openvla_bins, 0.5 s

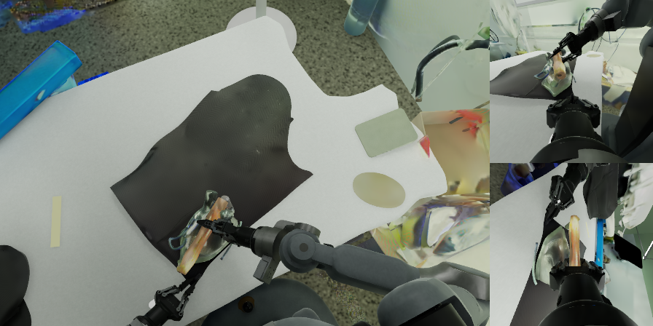R -109 165 1073, -81 -11 58, -46 -50 -74, 33. L -134 317 1106, 59 -46 66, 74 64 -21, 9. Camera 1159, 0 -31 -95

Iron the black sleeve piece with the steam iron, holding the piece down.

159 104 138 132 137 135 48 128 128 128 128 128 128 0
